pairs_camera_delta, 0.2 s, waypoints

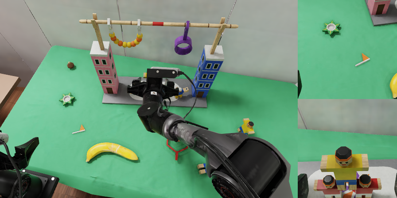R 15 -63 690, 3 -48 88, 100 5 0, 85. L -340 102 500, 18 -36 91, 98 15 -13, 100. Camera 724, 0 -51 -86

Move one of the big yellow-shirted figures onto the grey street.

R: position x=-6 y=-3 z=+3 rotation rx=+0.3 ry=+0.9 rz=-0.4 grip=-1
